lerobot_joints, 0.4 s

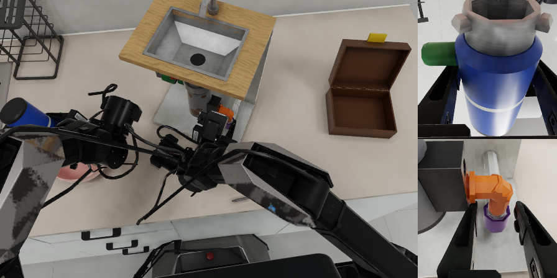R joints 53 151 -95 20 -73 73, 401 -68 81, 81 -52 -28, -54 -84 0, 33. L joints -28 122 -68 21 76 99, 384 315 185, 49 84 -23, -87 49 -7, 56. Camera 54 20 763, 41 -6 -91, -14 -99 0
{"right_j1.pos": 52.9, "right_j2.pos": 150.5, "right_j3.pos": -95.0, "right_j4.pos": 19.5, "right_j5.pos": -72.9, "right_j6.pos": 72.9, "right_grip.pos": 31, "left_j1.pos": -28.2, "left_j2.pos": 122.2, "left_j3.pos": -67.5, "left_j4.pos": 21.2, "left_j5.pos": 76.3, "left_j6.pos": 99.4, "left_grip.pos": 54}

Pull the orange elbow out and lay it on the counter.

{"right_j1.pos": 51.3, "right_j2.pos": 150.2, "right_j3.pos": -92.2, "right_j4.pos": 13.3, "right_j5.pos": -72.6, "right_j6.pos": 68.7, "right_grip.pos": 30, "left_j1.pos": -28.2, "left_j2.pos": 122.2, "left_j3.pos": -67.5, "left_j4.pos": 21.2, "left_j5.pos": 76.3, "left_j6.pos": 99.4, "left_grip.pos": 43}
